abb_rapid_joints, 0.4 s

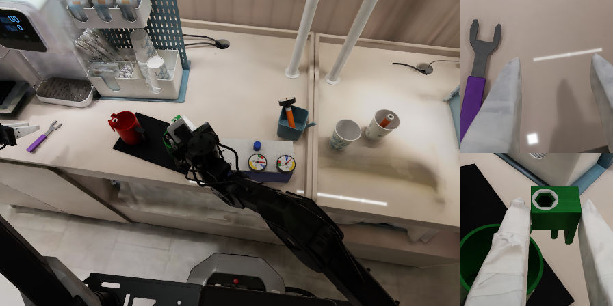R joints 54 153 -114 -29 -18 -15, 450 202 161, 79 58 -22, 62 -75 25, 26. L joints 51 145 -120 43 -52 47, 422 636 117, 71 -32 -63, -23 -95 22, 40. Camera 69 30 762, 45 4 -89, 10 -100 0
T_ROB_R: MoveAbsJ [54.5,153.4,-113.6,-29.2,-18.2,-15.1], vmax, fine, tool0;
T_ROB_R: g_MoveTo 25.7;
T_ROB_L: MoveAbsJ [50.8,144.7,-119.5,42.6,-52.4,47.1], vmax, fine, tool0;
T_ROB_L: g_MoveTo 40.2;

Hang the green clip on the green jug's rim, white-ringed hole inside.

T_ROB_R: MoveAbsJ [54.1,154.2,-120.8,-17.9,-17.9,-4.4], vmax, fine, tool0;
T_ROB_R: g_MoveTo 0.0;
T_ROB_L: MoveAbsJ [54.2,155.3,-129.4,42.1,-57.2,58.8], vmax, fine, tool0;
T_ROB_L: g_MoveTo 40.0;
